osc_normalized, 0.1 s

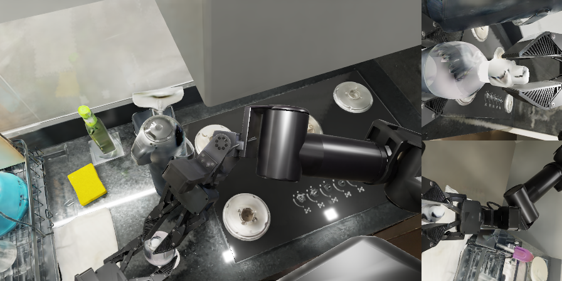R 285 119 242, -32 76 -57, 92 39 1, 28. L 289 110 126, 30 -89 -34, -95 -32 0, 61. Camera 143 56 861, 44 -17 -88, -37 -93 0

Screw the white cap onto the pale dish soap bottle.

[-0.002, 0.000, -0.018, 0.000, 0.000, 0.000, 1.00, 0.000, 0.000, 0.000, 0.000, 0.000, 0.000, 0.59]
